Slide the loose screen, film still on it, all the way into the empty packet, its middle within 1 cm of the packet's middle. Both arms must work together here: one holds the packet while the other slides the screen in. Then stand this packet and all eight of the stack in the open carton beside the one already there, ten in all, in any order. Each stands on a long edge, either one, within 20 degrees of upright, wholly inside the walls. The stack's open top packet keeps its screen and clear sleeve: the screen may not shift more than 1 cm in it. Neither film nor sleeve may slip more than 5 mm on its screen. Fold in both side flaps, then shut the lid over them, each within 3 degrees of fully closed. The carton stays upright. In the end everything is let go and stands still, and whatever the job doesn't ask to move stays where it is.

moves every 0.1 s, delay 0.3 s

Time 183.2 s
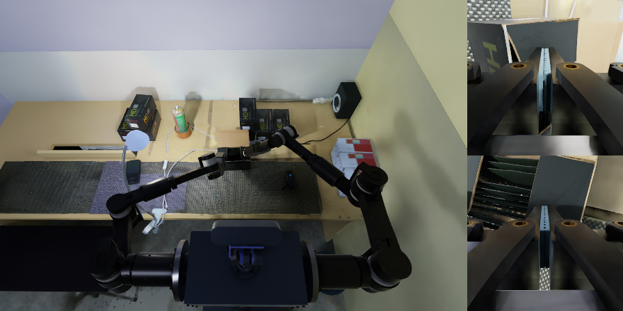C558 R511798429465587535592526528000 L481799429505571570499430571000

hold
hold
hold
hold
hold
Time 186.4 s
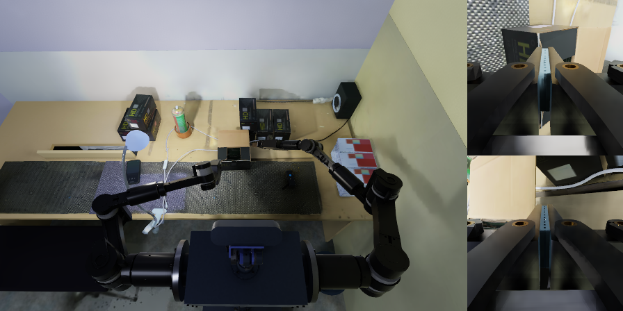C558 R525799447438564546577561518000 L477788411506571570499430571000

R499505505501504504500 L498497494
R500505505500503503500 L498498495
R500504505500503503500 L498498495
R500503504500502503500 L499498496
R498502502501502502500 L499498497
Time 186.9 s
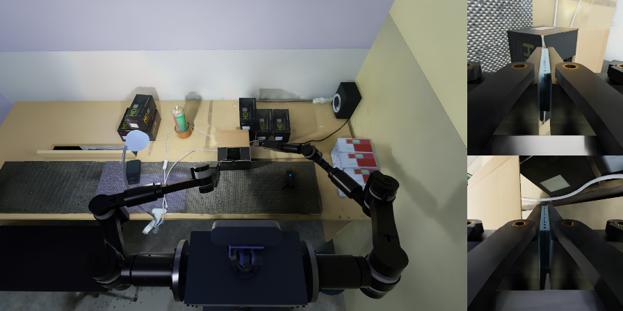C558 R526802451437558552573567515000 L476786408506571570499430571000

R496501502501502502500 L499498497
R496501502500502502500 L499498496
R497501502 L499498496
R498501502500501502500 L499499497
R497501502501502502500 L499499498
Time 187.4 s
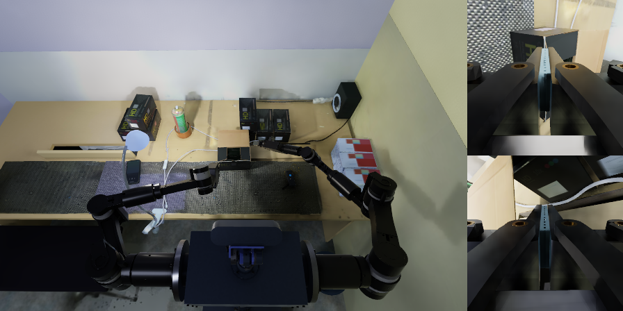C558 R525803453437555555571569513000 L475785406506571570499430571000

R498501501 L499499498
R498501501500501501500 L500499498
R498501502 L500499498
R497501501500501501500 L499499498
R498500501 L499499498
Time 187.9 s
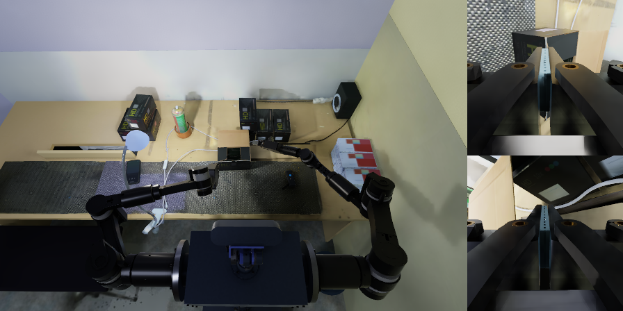C558 R525804454437553557570571511000 L475785405506571570499430571000

R499500502500501502500 L499499498
R498500502 L500499498
R498501501500502501500 L500499498
R498501501 L499499498
R498501501500501501500 L499499498
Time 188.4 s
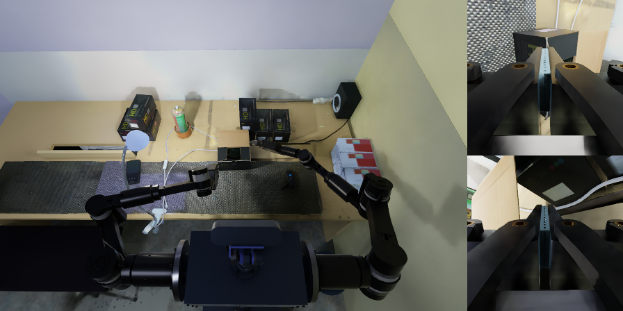C558 R523804455437551558568573510000 L474784404506571570499430571000

R498500501 L499499498
hold
hold
hold
hold
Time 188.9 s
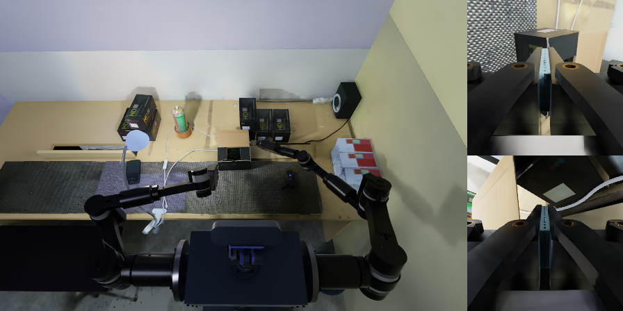C558 R522804455437551559567573509000 L474784403506571570499430571000

R496503504 L500500500500500500540
R492506508 L500500500500500500540
R491505506 L500500500500500500540
R491505506 L500500500500500500540
R491506508500501501500 L500500500500500500540
R493504504 L500500500500500500533
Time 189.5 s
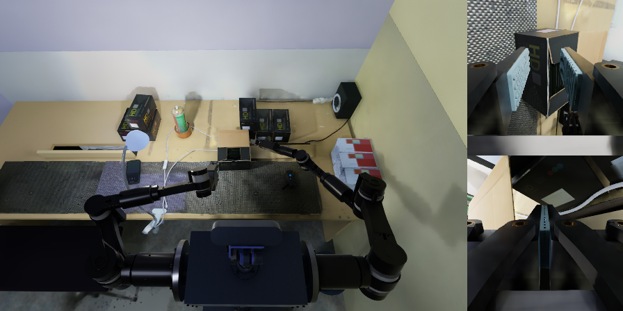C558 R521806458438550560568573509000 L474784403506571570499430571040

R497497500 L500500500500500500517
R500490499 L500500500500500500507
R500488502
R501489505
R500488505
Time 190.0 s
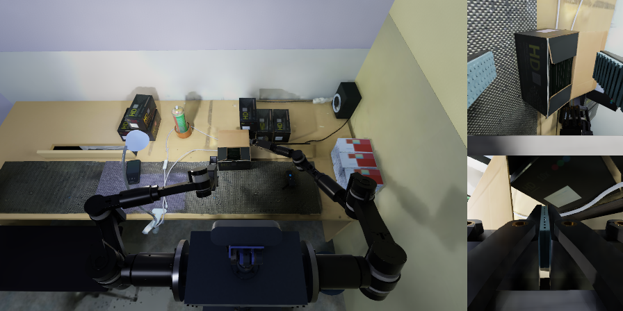C558 R517807459437550560567574508000 L474784403506571570499430571082

R500486504
R500491503
R500491501
R500488498
R501488499
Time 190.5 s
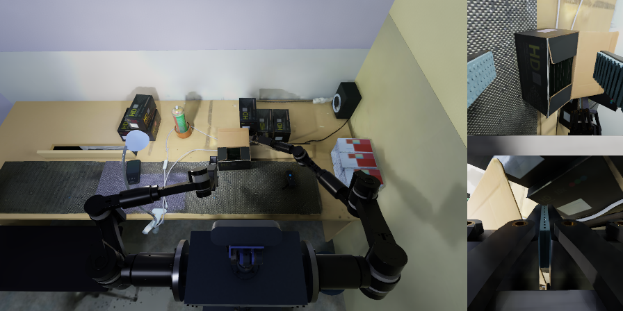C558 R517800461437550560567574508000 L474784403506571570499430571082

R501489498
R501488495
R501488494
R501489493
R501489492
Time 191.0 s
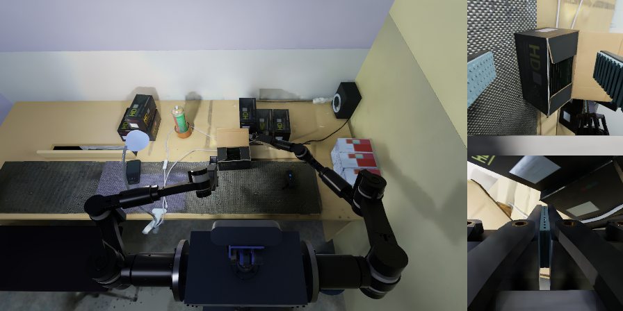C558 R517795460437550559567574508000 L474784403506571570499430571082

R501489491
R501494494
R501496493
R501495489
R501494487
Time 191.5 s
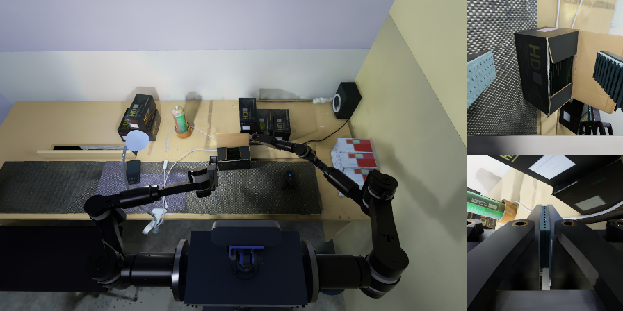C558 R517790455437550559567574508000 L474784403506571570499430571082

R502496491
R502498491499500498500
R501499488498500498500
R501498487498500497500
R501499488497501498500
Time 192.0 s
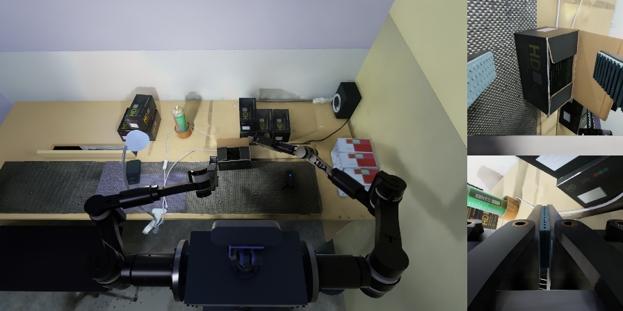C558 R517787450438551560567574507000 L474784403506571570499430571082

R501499489498500497500
R500500487497500497500
R500500486496501497500
R500500491497500498500
R499501492498500498500
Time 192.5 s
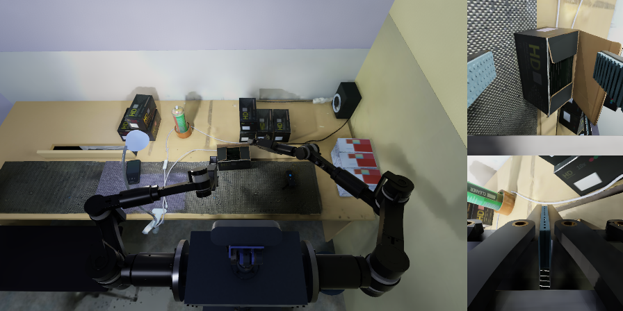C558 R517787443440557557570571502000 L474784403506571570499430571082

R497503489496501497500
R496504488496501496500
R497502493
R497503493498500499500
R498505492497500498500
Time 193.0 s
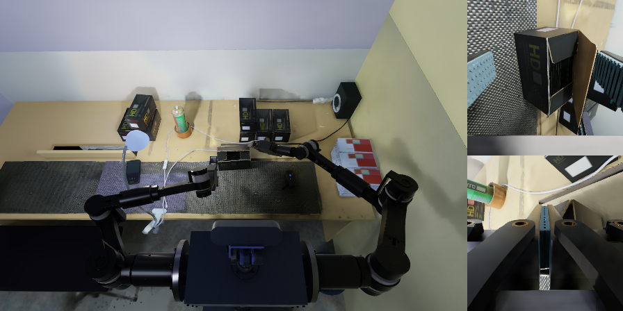C558 R518788438445563554573568495000 L474784403506571570499430571082

R498506491497501498500
R497505492497501498500
R498503495
R498504496498500499500
R499506496498501499500
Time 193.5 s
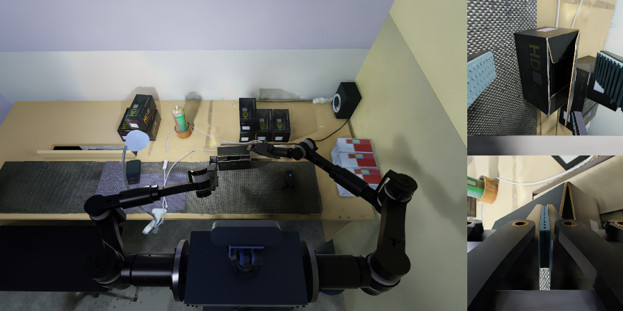C558 R516791434447568551575565491000 L474784403506571570499430571082

R499505496498501499500
R499505497498500499500
R499505497498500499500
R499503498
R500503498499501499500
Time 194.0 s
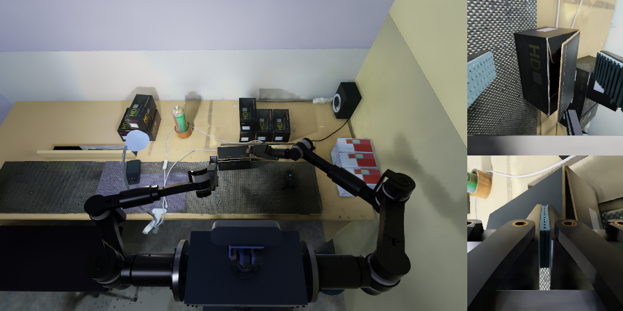C558 R515793432449570549576564489000 L474784403506571570499430571082

R500504498
R500504499499500499500
R500503499
R500503499499501499500
R500503499
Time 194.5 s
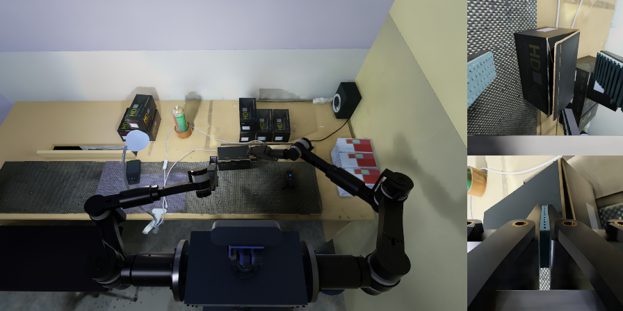C558 R515795431450572549577562487000 L474784403506571570499430571082

R500503499
R500502500499500500500
R500502500
R500503500
R500503500499500499500
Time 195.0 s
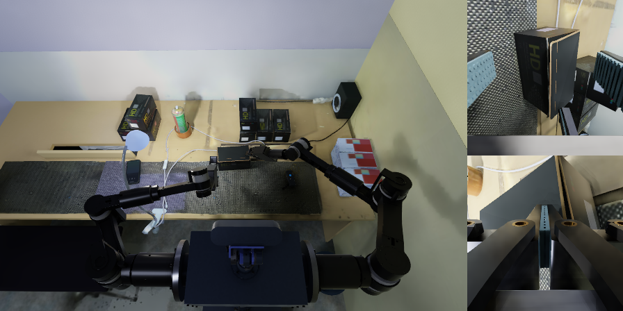C558 R515796431451573548578562486000 L474784403506571570499430571082

R500502500
R500502499
R501503499
R500502500
R500502500
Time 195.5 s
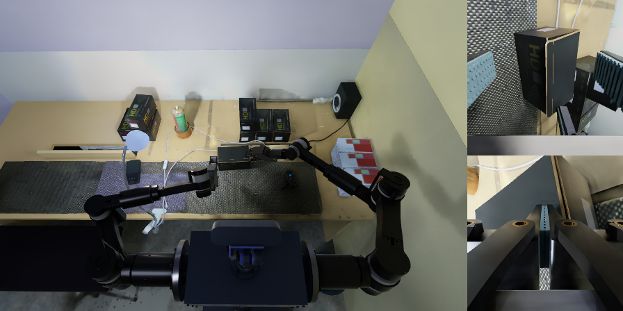C558 R515797430452574547578561485000 L474784403506571570499430571082

hold
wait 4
R501494500500501500540
R502488500500501500540
R502489500500500500540
R503489499500500500540
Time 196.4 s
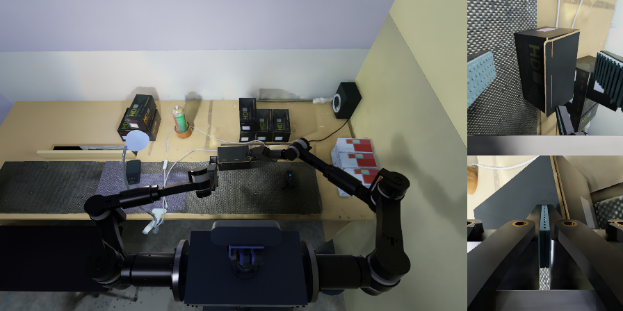C558 R514798430452574547578561484003 L474784403506571570499430571082

R504487499500500500540
R504489500500500500536
R505489500500500500520
R506488500500500500507
R505490500
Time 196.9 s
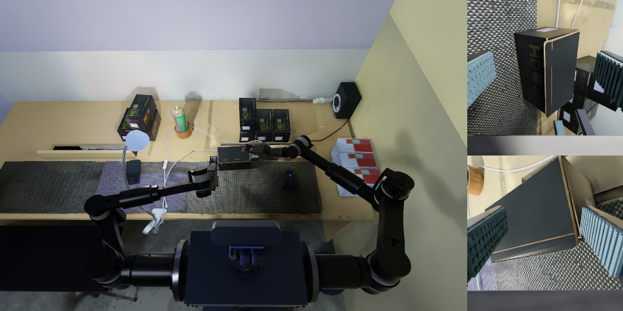C558 R515792430452574547578561485071 L474784403506571570499430571082

R505490499
R507489499
R508488500
R508489500
R507489500
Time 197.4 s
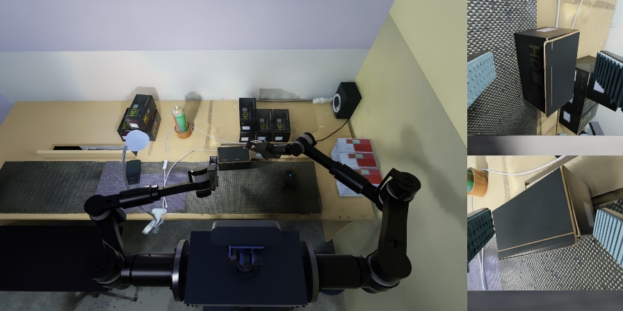C558 R518786429452574547578561484084 L474784403506571570499430571082

R508488500
R508488499
R509488499
R507490500
R506491500
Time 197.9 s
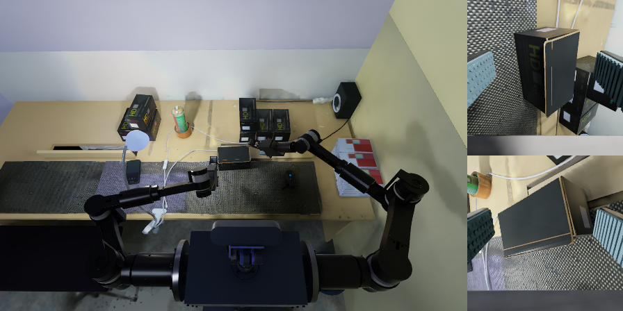C558 R522780429452574547578561484084 L474784403506571570499430571082

R507489499
R509488500
R509487500
R507490499
R503495500
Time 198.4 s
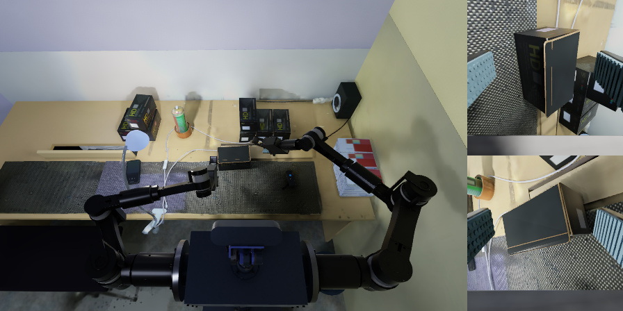C558 R526775428452574547578561484084 L474784403506571570499430571082

hold
hold
hold
hold
hold
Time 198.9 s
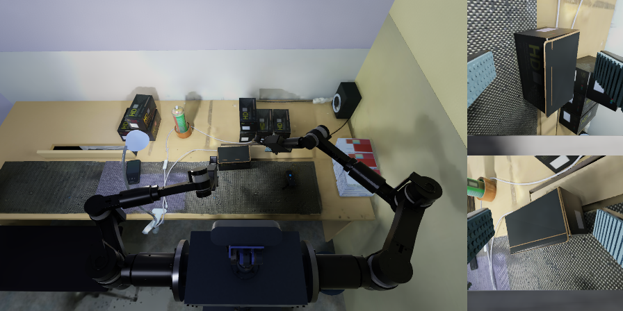C558 R528772428452574547578561484084 L474784403506571570499430571082

hold
hold
hold
hold
hold
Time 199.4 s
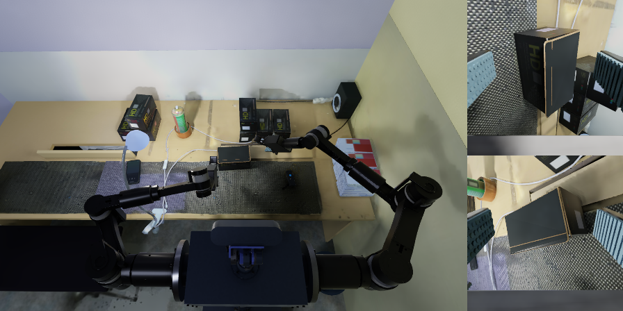C558 R528772428452574547578561484084 L474784403506571570499430571082

hold
hold
hold
hold
hold
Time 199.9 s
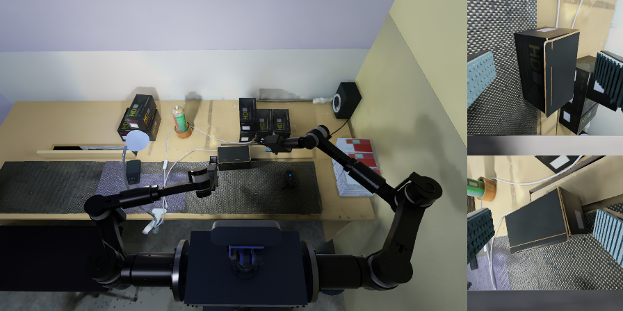C558 R528772428452574547578561484084 L474784403506571570499430571082

done
